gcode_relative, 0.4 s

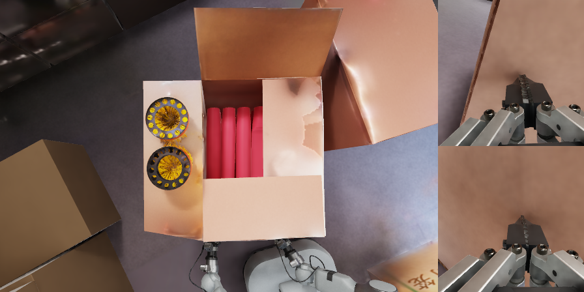R 335 54 389, 89 25 -37, 37 -87 32, 0. L 411 376 391, 89 -27 -36, -11 -91 40, 0. Camera 723 268 1794, 8 -2 -100, -24 -97 0

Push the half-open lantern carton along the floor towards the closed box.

T1 G91 G1 X15.3 Y3.6 Z11.5 A1.0 B-0.9 C-0.3 S0.0
T2 G91 G1 X22.1 Y3.4 Z20.2 A0.1 B-2.4 C0.7 S0.0
